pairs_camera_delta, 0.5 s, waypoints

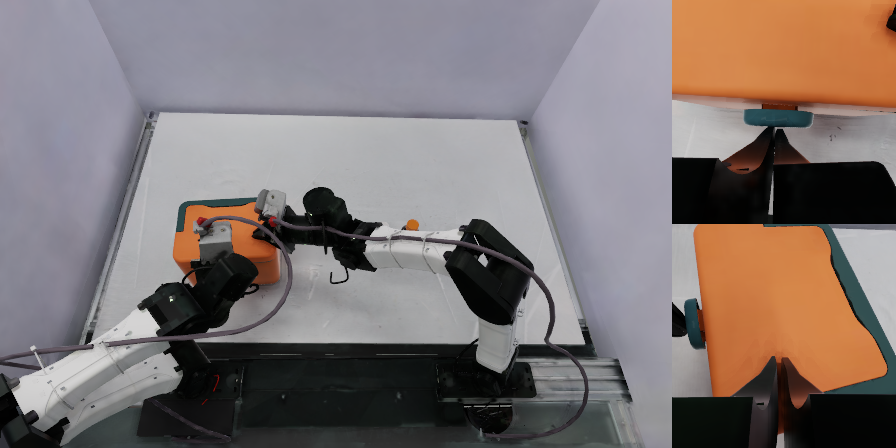R -166 19 887, -96 -6 28, 17 -91 37, 0. L -231 104 880, -15 -39 91, 99 -9 12, 0. Camera 940, 3 -52 -85

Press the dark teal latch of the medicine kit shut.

R: position x=+7 y=+19 z=+20 rotation rx=-3.5 ry=+3.9 rz=-2.7 | L: position x=+3 y=-14 z=-6 rotation rx=+1.8 ry=+1.1 rz=-1.2
